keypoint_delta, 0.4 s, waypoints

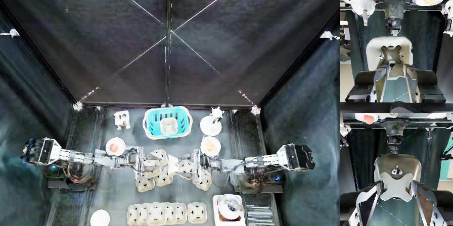R 59 1001 216, -100 4 1, -1 -1 -100, 54. L -29 1000 229, 100 0 0, 0 0 100, 22. Camera 1254, 2 90 44, 100 -2 0

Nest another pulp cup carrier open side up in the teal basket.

R499504503500494470499496536 L554507497500499493499499502
